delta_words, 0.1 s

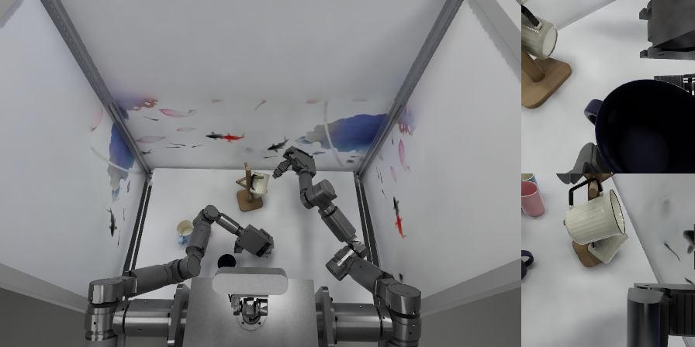R 114 1111 738, -64 77 0, -52 -43 -74, 124, tips -61 -27 152, -103 -169 146, -78 -190 142, -6 -90 64. L -10 1343 502, -9 79 61, 97 20 -12, 70, tips -57 70 137, -77 161 130, -39 154 127, -11 105 32. Camera 1418, 1 84 54, 100 -1 0

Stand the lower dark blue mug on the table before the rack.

R right 0t500501500i500500500m500499500r500500500 L open 29t498492505i497506500m479542501r500500501
